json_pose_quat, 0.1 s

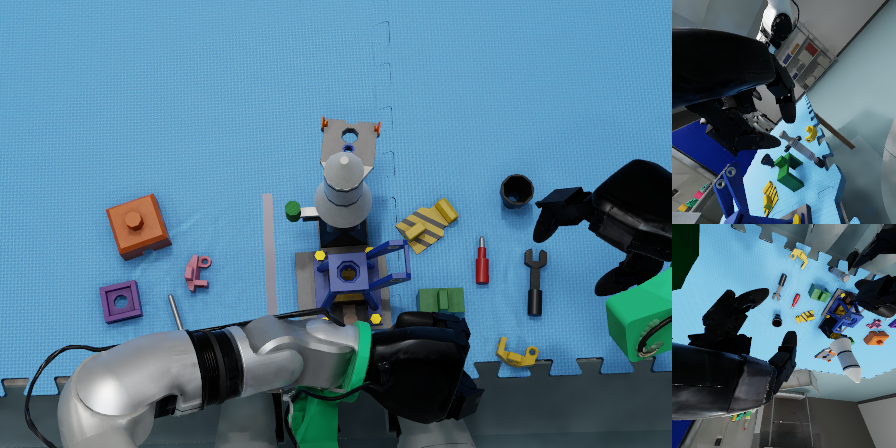R 285 -208 190, -15 34 -93, 67 72 16, 61, tips -5 47 136, -8 117 134, -43 38 56. L 214 -82 108, 48 -42 -77, 66 75 0, 27, tips 10 -69 133, 9 -100 134, -37 -38 67. Camera 79 29 1040, 29 -2 -96, -7 -100 0
{"right": {"position": [0.285, -0.208, 0.190], "rotation": [0.133, -0.345, -0.919, -0.137], "gripper": 0.061, "thumb": [-0.005, 0.047, 0.136], "index": [-0.008, 0.117, 0.134], "middle": [-0.043, 0.038, 0.056]}, "left": {"position": [0.214, -0.082, 0.108], "rotation": [0.319, 0.329, 0.881, -0.120], "gripper": 0.027, "thumb": [0.010, -0.069, 0.133], "index": [0.009, -0.100, 0.134], "middle": [-0.037, -0.038, 0.067]}}

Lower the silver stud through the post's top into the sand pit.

{"right": {"rotation": [0.133, -0.345, -0.919, -0.136], "gripper": 0.060, "thumb": [-0.005, 0.046, 0.136], "index": [-0.008, 0.118, 0.134]}, "left": {"position": [0.216, -0.082, 0.106], "rotation": [0.323, 0.326, 0.881, -0.118], "gripper": 0.033, "thumb": [0.010, -0.070, 0.133], "index": [0.009, -0.100, 0.133]}}
